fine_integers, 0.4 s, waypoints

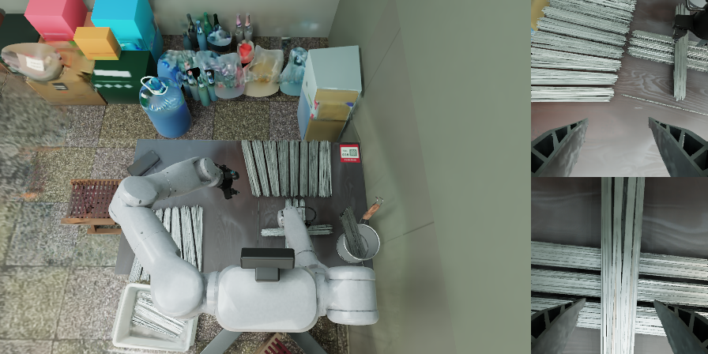R 291 -142 59, 0 -17 -99, -100 -8 1, 62. L 430 128 263, 11 -45 -89, -97 -24 0, 56. Camera -12 11 1540, 36 0 -93, 1 -100 1
29117,-14230,5934,22127,-20430,1818,6227,42956,12795,26299,22001,-17295,5396,5576

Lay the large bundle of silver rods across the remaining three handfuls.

29162,-14842,7895,22141,-20371,1861,6476,42981,12795,26313,22064,-17290,5363,5602
